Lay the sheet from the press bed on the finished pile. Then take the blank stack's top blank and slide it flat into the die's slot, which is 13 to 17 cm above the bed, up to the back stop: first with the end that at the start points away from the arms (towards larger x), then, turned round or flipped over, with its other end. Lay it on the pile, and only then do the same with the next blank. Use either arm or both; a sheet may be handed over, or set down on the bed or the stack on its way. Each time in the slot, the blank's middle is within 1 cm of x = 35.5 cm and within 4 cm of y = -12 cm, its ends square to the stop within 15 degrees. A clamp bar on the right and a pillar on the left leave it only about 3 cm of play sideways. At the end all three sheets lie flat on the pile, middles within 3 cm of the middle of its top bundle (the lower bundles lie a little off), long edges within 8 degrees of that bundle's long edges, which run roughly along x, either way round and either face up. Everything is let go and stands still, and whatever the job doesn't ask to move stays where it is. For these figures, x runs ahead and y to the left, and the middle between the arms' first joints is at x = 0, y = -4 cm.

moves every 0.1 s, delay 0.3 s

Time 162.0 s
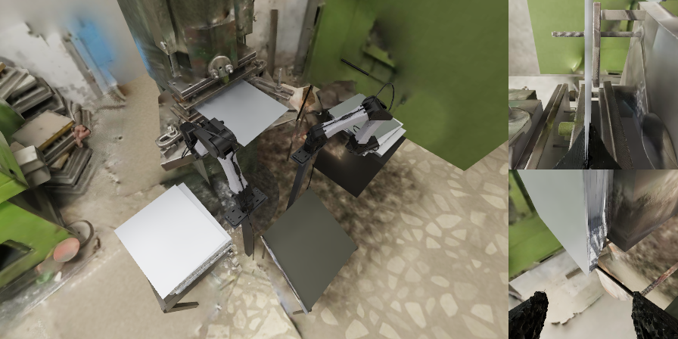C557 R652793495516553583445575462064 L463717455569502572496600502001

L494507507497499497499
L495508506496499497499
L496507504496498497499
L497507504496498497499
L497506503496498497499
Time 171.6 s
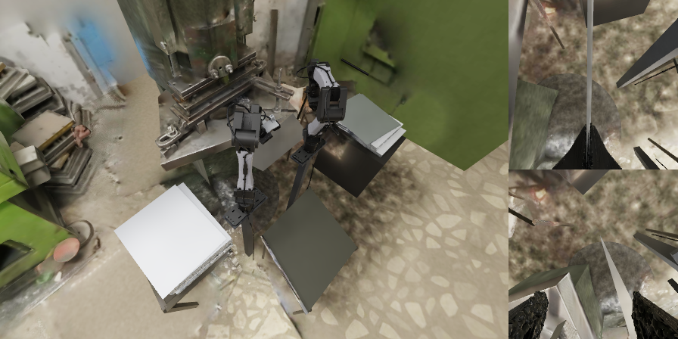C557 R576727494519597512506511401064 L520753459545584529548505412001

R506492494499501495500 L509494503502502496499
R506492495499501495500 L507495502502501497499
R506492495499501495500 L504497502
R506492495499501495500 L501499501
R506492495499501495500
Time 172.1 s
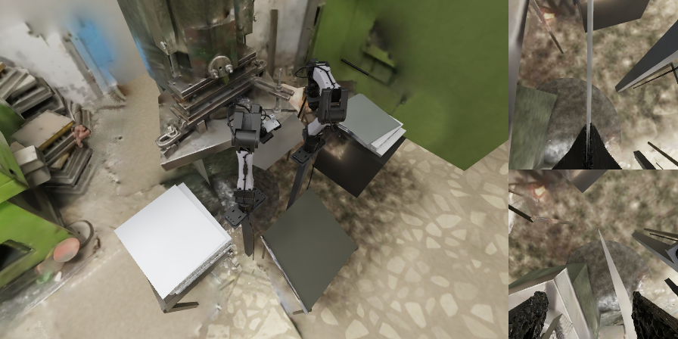C557 R575726493519598512507511401064 L522752460548583530547505412001

R506492495499501495500
R506492495499501495500
R506493495499501495500
R506494496499502495500
R506496497499502496500
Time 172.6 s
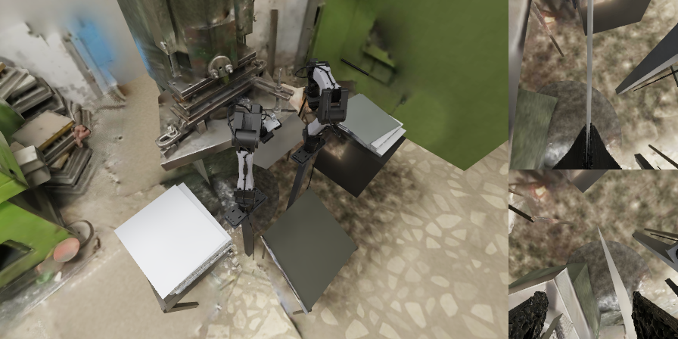C557 R575726493519597512508511401064 L523751460549582530547505412001

R505497498499501496500
R504497499499501497500
R504497499499501497500
R504498499
R504499499
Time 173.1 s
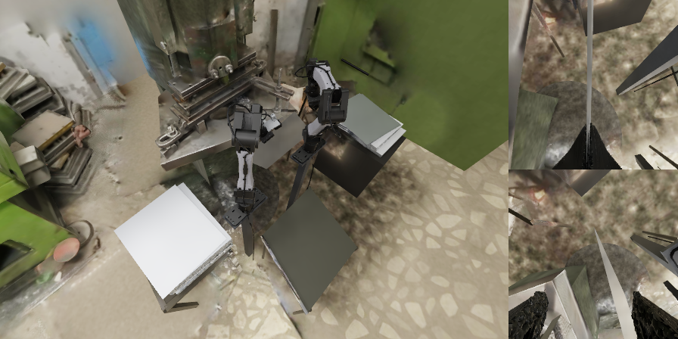C557 R575725492521597512507510401064 L523751461549582531547505412001

R504499499
R504499499
R504499499
R504499499
R504499499
R503499499
R502499499
hold
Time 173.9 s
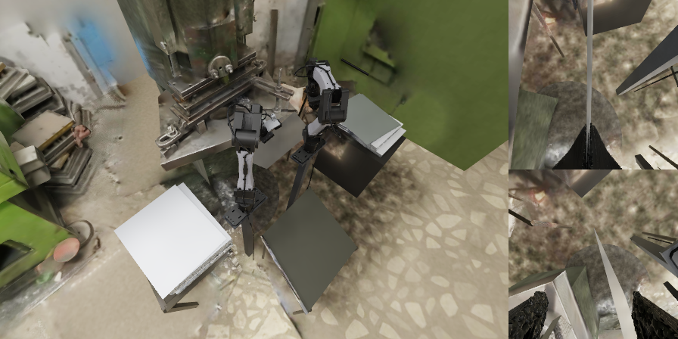C557 R576724492522597512507510401064 L523751461549582531547505412001

hold
hold
hold
hold
hold
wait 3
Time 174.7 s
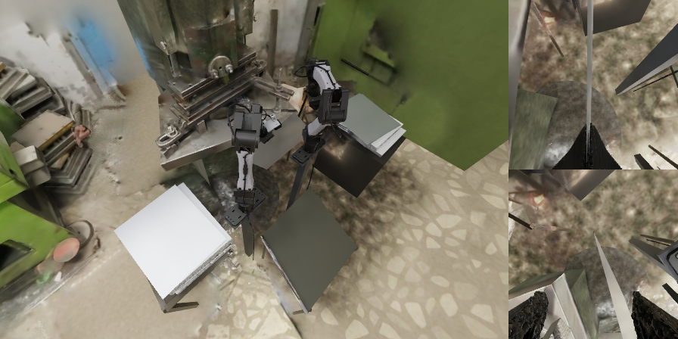C557 R576724492523597511507510401064 L523751460549582530547505412001

R486503493498495503500
R473505486497491506500
R473505486496491506500
R470506479495490509500
R466507473493489511500
R470507474494491510500
R469505471492490512500
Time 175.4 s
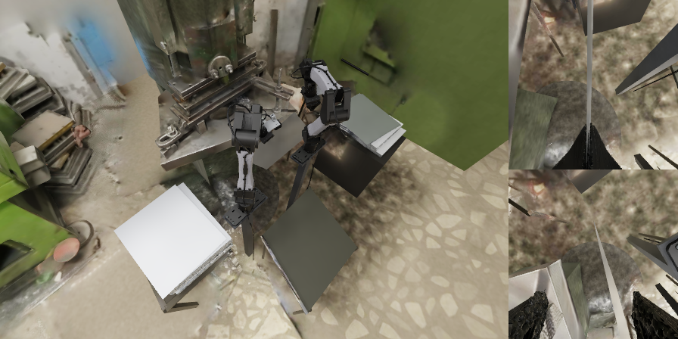C557 R570724490521597511516508402064 L523751460549582530547505412001

R467504468491488513500
R473504473491490511500
R469505473491491512500
R464507474491491513500
R467506478492492511500
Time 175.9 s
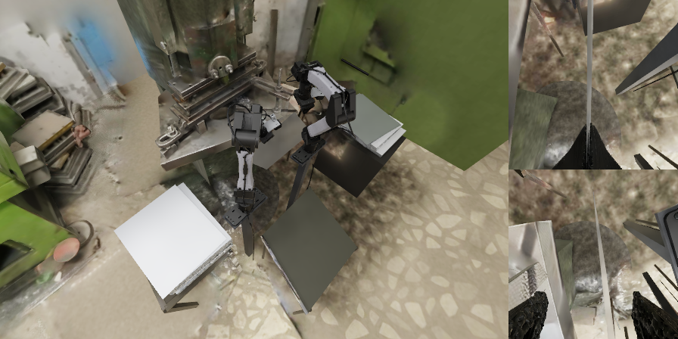C557 R559723483510599509532506405064 L523751460549582530547505412001

R466509476491493512500
R464511475490493512500
R468512477490494511500
R477523484492497509500
R485533492494501507500
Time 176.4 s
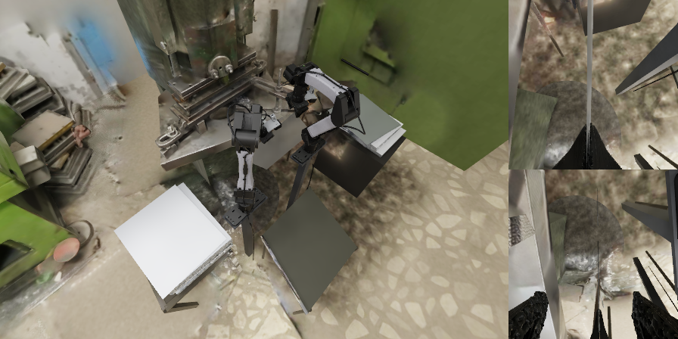C557 R547724476500600504544504410064 L523751460549582530547505412001

R487540495496501506500
R486540498498501506500
R486528501499500507460
R487517502500500507460
R488509501500500507460
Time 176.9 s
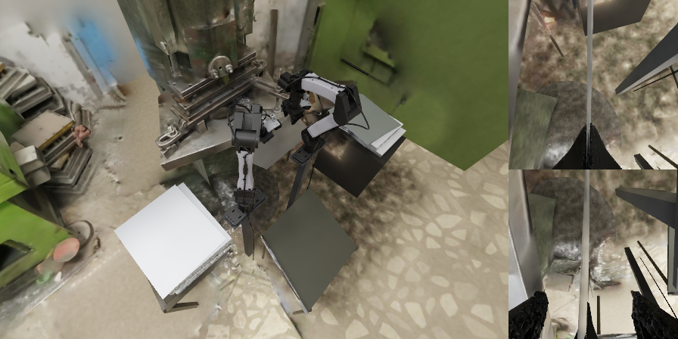C557 R543732471497600497548499412064 L523751460549582530547505412001

R491508498499500505475
R493508496498500504488
R493508497498500505500
R492507498498501505500
R492507498498500505500
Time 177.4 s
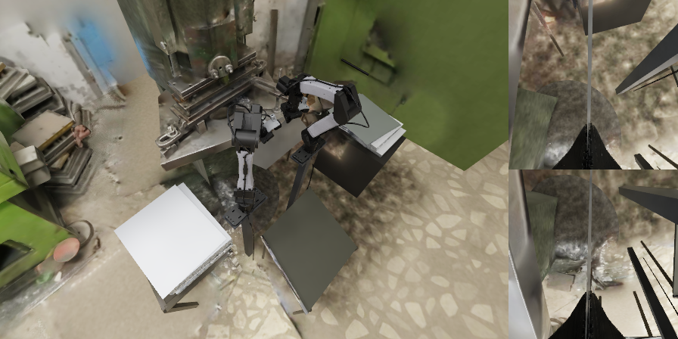C557 R541736472495600498548500412001 L523751460549582530547505412001

R492507498498500505499
R492507498498500505499
R492507498498500505499 L500499500500500500540
R492507498498500505499 L500499500500500500540
R493505498498500505499 L497502499498499502528
R492500499500500505499 L493510494495498505500
R492497500500500505499 L490514492493497506500
R494497501501500504499 L489515492493497507500
R494497501501500504499 L489516492493497507500
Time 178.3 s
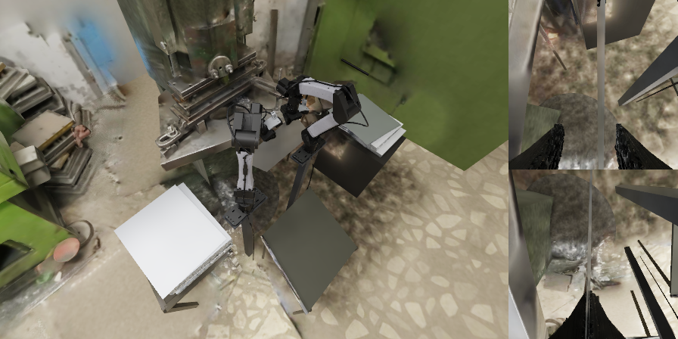C557 R542739471496600495548498412001 L526747462555577534545507411042

R495497500500501503499 L488516492493497508500
R496497499500500503499 L480504487492497508500
R496497499500500503499 L472492483492496508500
R496497499500500503499 L471488480492497508500
R510482504503505499499 L465481474491497508500
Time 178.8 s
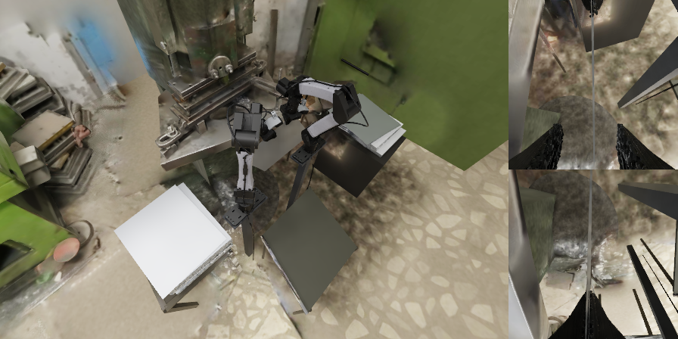C557 R541739471494600496548499412001 L526747463556576534544507411043

R525466509506509494499 L464482467489498509500
R537461513508512490499 L471496467487499509500
R544461517510513487499 L480509471486499508500
R547469516510511485499 L487521476485500508500
R551475513507510482499 L488526478485499508500
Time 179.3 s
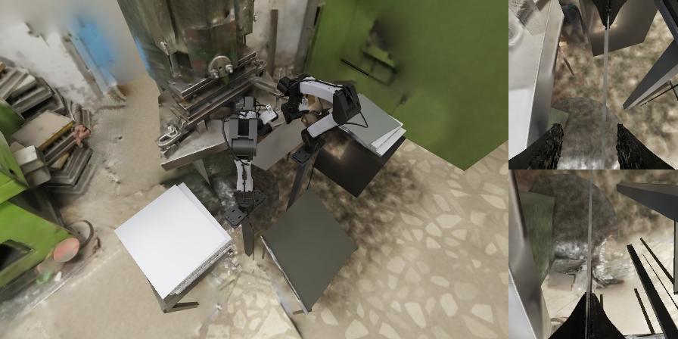C557 R543736472496600497544499410001 L519732461555573539547512412043

R553477510506509480499 L488525481486499508500
R550479509505507481499 L488524483487498508500
R552479510505508481499 L488523483487498508500
R554480511505509480499 L488523484488498508500
R550480510505508481499 L488523484488498508500
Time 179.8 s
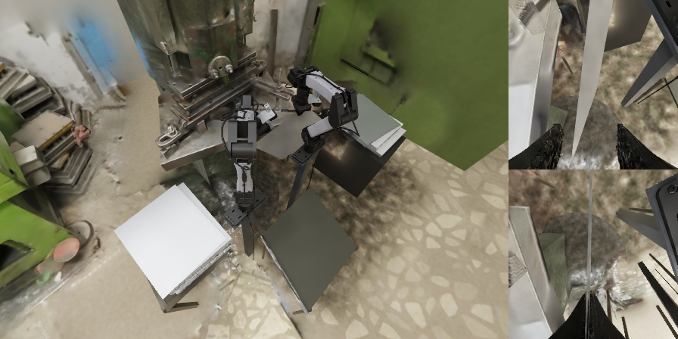C557 R558729479510599504525501403001 L518730458556574538545511412043

R552481508504509480499 L487523484488498508500
R555481508503511479499 L488523484488498508500
R550481507503510481499 L488523484488498508500
R552481507503512481499 L488523484488498508500
R555480508504514481499 L488523484488498508500
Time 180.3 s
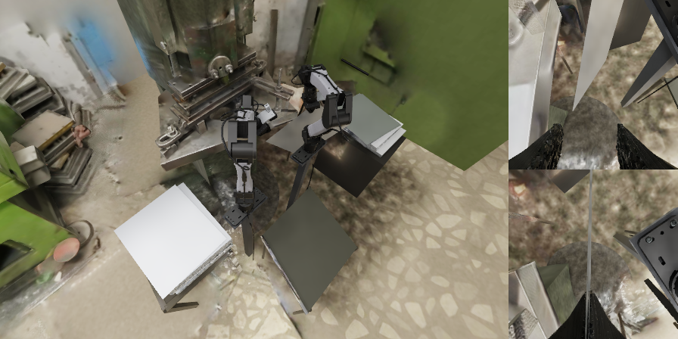C557 R573727481524597502508500400001 L518730458556574538545511411043

R548480509505511482499 L488523484488498508500
R551480505505513482499 L488522485488497508500
R554479502505516482499 L488520487489497507500
R546480502504513484499 L490518490491497506500
R546480498503514485499 L491516492492498505500
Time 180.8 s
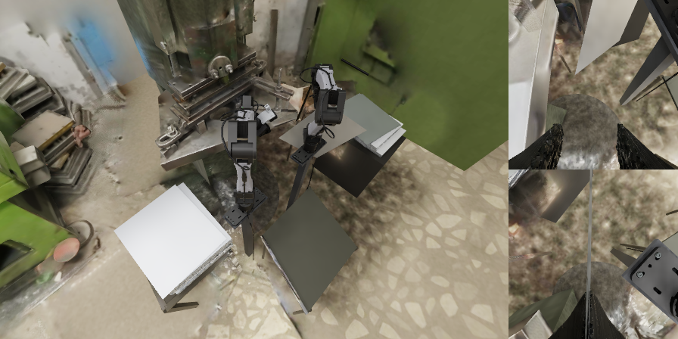C557 R587727481533594495487499401001 L517731457555575536545510411043

R546479496504516487499 L492515492492498505500
R540479498504513488499 L492515492492498504500
R536480497505514491499 L492514493493498504500
R533481497506515494499 L493514494493498504500
R531481495509519498499 L493514494493498504500
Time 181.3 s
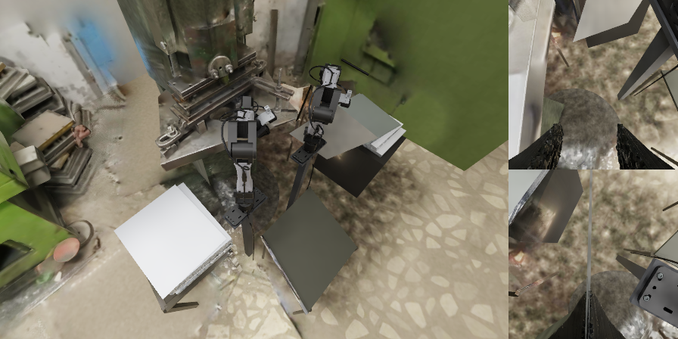C557 R598727479535593490466502406001 L516732456553577534545508411043

R528482494510520500499 L493514494493498504500
R520483495511519502499 L493514493493498504500
R515484496512519505499 L493514494493498504500
R511484496512518505499 L493514493493498504500
R509484495512517505499 L493514493493498504500
